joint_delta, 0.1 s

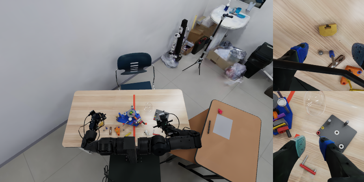R joints -28 100 -24 123 83 -19 12, 262 -215 209, 73 25 -64, 33 -95 0, 20. L joints -16 -46 19 80 -57 44 67, 285 318 96, 19 12 -98, 64 -77 3, 68. Camera -172 -30 1359, 53 0 -85, -1 -100 -1

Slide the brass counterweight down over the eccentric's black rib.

R500500506496502509492501 L452556487408548500532501
